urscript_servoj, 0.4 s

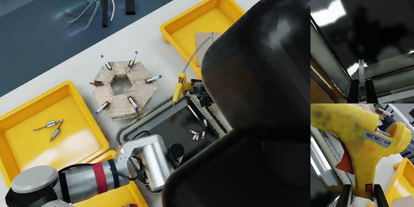R joints 5 -27 17 -113 -29 18 -140, 302 -156 85, 74 40 -54, 66 -60 46, 29. L joints -69 48 -96 -123 42 74 5, 130 121 40, -7 2 -100, -34 -94 0, 6. Camera 89 156 891, 28 -19 -94, -57 -82 0
servoj([0.0877, -0.4764, 0.2950, -1.9716, -0.4998, 0.3140, -2.4396]) # right
rq_move(138) # right
servoj([-1.2069, 0.8434, -1.6711, -2.1494, 0.7313, 1.2846, 0.0881]) # left
rq_move(230) # left

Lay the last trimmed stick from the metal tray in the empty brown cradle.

rq_move(255) # right
servoj([-1.2107, 0.8466, -1.6668, -2.1548, 0.7338, 1.2874, 0.0849]) # left
rq_move(255) # left
